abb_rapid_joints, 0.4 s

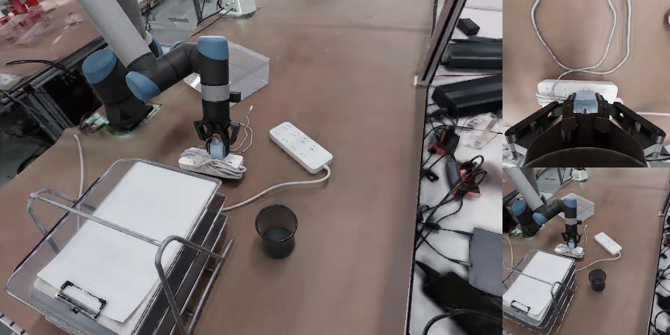R joints -197 -76 130 -152 -110 -117, 458 -90 56, 3 -36 -93, 99 13 -2, 40. Camera 838 -541 624, -34 56 -76, 91 41 -11
MoveAbsJ [-197.5,-76.2,130.2,-152.3,-109.5,-116.6], vmax, fine, tool0;
g_MoveTo 39.6;

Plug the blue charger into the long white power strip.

MoveAbsJ [-196.9,-77.7,129.5,-149.9,-109.6,-116.0], vmax, fine, tool0;
g_MoveTo 0.0;
